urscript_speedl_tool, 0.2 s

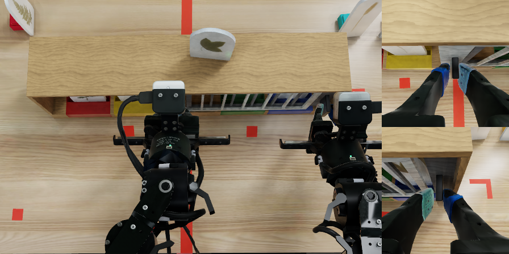R 214 732 185, -1 61 79, 100 0 1, 10. L -26 730 180, 1 71 70, 100 -2 0, 10. Camera 822, 0 98 21, 100 0 0

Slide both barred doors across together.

speedl(in_tool([-0.004, -0.155, 0.001, -0.01, 0.00, 0.00]), a=5) # right
rq_move(228) # right
speedl(in_tool([0.000, -0.151, 0.000, -0.01, 0.10, -0.01]), a=5) # left
rq_move(229) # left
